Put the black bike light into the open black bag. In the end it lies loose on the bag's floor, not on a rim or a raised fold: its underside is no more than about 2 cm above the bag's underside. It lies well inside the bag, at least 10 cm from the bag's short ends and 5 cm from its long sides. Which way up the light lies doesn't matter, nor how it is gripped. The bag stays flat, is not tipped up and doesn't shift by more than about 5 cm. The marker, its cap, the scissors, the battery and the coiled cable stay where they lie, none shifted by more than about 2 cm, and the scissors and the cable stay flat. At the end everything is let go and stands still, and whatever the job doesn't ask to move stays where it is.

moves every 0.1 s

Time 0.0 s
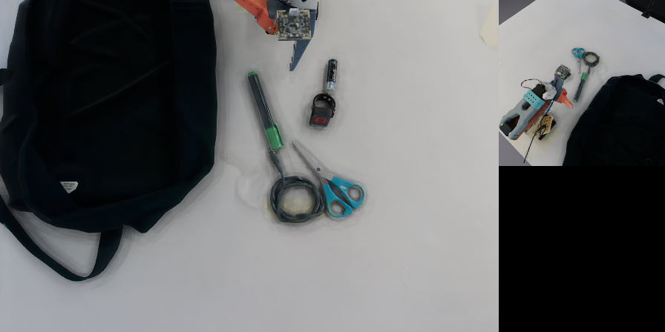C576 R507627318498588452600504502138

R505495495503501497479
R510489491505501495479
R516486486510501493460
R521485480512503492464
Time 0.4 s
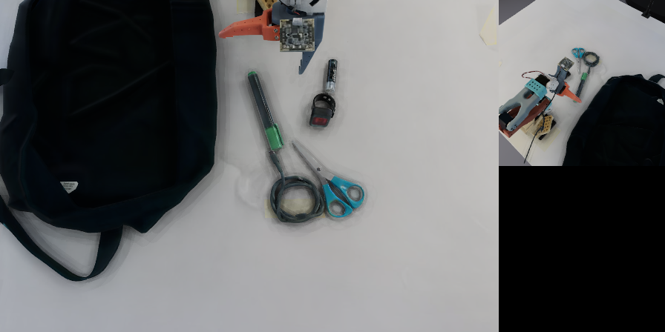C576 R511623314503592461600495497103

R522489478513503494460
R521493480511502496467
R517495485508502498479
R514498487506501499477
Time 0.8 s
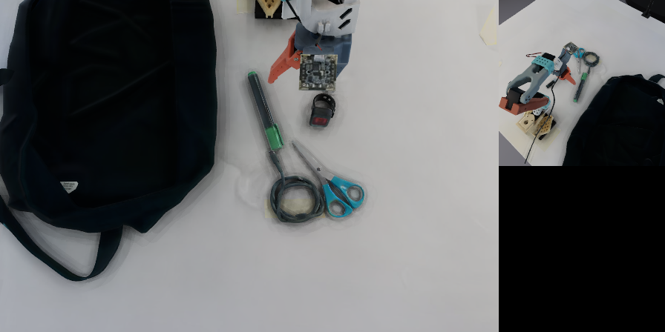C576 R518619306507596472599490491061

R511500488505501499484
R509501492505501500490
R508501493504501500500
R508501494503500500500
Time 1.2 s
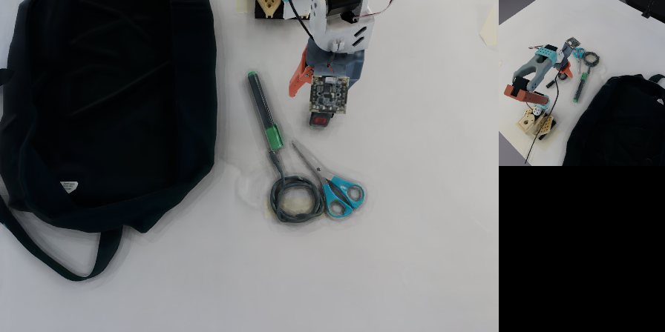C576 R521620303507597478599490487048

R507500495503500500500
R507500495
R507501494502500500500
R506500495
